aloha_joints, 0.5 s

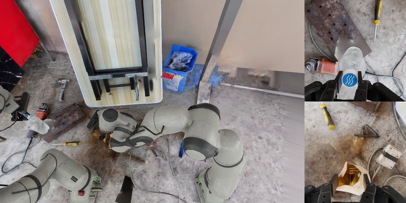R joints 54 22 15 -113 -11 153 7, 247 266 180, 13 32 -94, 93 -37 0, 50. L joints -31 -46 68 -133 44 107 98, 311 731 272, 0 0 -100, -100 -9 0, 31. Camera -159 -46 1240, 51 2 -86, 1 -100 -1
[-0.549, -0.803, 1.192, -2.315, 0.775, 1.859, 1.704, 0.35, 0.941, 0.376, 0.269, -1.975, -0.187, 2.677, 0.122, 0.57]

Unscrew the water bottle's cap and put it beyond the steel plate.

[-0.520, -0.817, 1.070, -2.295, 0.716, 1.772, 1.677, 0.00, 0.962, 0.421, 0.234, -1.964, -0.247, 2.866, 0.165, 0.66]
